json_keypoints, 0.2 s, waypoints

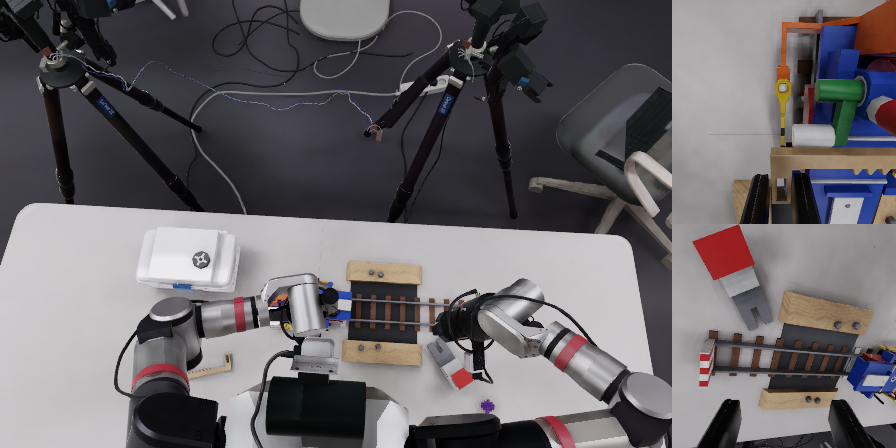R 262 -278 194, 1 27 -96, -21 94 26, 60. L 268 50 101, 0 2 -100, 100 -3 0, 14. Camera 46 -34 1358, 37 2 -93, 5 -100 -1
{"right": {"points": [260.2, -310.5, 310.1, 270.1, -316.3, 184.0, 253.1, -240.6, 204.8]}, "left": {"points": [267.6, 47.7, 221.2, 284.5, 49.8, 101.2, 250.8, 50.8, 101.2]}}

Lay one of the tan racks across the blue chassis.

{"right": {"points": [260.2, -310.6, 310.0, 270.1, -316.6, 183.9, 252.8, -240.3, 204.9]}, "left": {"points": [268.1, 46.4, 221.1, 278.2, 48.7, 101.1, 258.2, 49.3, 101.1]}}
